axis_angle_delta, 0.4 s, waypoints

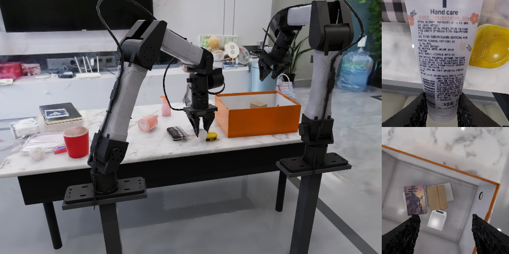R 361 -320 196, 39 12 -91, 27 -96 -2, 61. L 207 -7 54, -10 -1 -100, 15 -99 0, 32. Camera -694 234 456, 90 -20 -38, -22 -97 -1

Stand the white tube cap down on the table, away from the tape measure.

right position: 0.0 0.0 0.0; rotation: -0.53 0.71 -0.47 0.4; gripper: 6.1
left position: 0.5 13.0 -0.8; rotation: -0.37 -0.86 -0.35 0.9; gripper: 0.0
